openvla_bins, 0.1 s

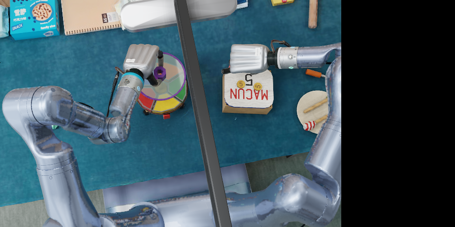R 208 -127 1137, 0 29 96, -100 0 0, 66, tips -12 90 133, -22 142 148, -29 85 92, -45 83 82, -60 78 70. L -31 -114 1072, 49 29 82, 12 -96 27, 36, tips -2 92 118, 16 121 144, 19 66 66, 34 65 59, 50 71 53. Camera 1221, 0 -29 -96

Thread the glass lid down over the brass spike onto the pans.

128 128 128 128 128 128 188 128 128 128 128 128 128 128 128 128 128 128 128 128 128 128 128 130 132 128 128 128 57 128 128 128 128 128 128 128 128 128 128 128 128 128 128 128
